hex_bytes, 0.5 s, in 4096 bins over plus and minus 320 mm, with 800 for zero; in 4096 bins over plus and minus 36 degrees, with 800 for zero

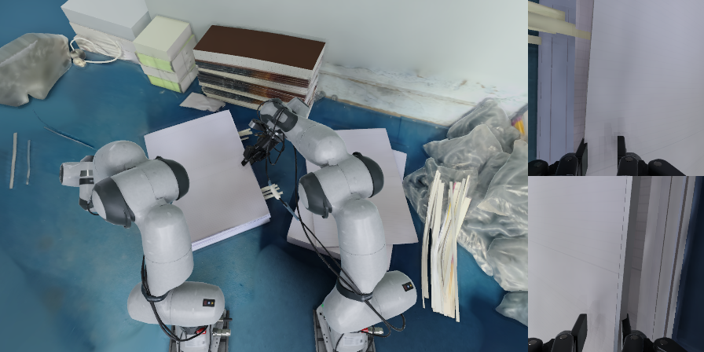R -79 1112 660, -64 69 -35, 62 73 30, 35. L -459 1118 594, 62 71 34, 65 -70 30, 29. Camera 1237, 0 88 47, 100 1 0

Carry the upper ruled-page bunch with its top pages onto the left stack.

7DF8607E37E47DF8125178087FA7E980B8217EA753
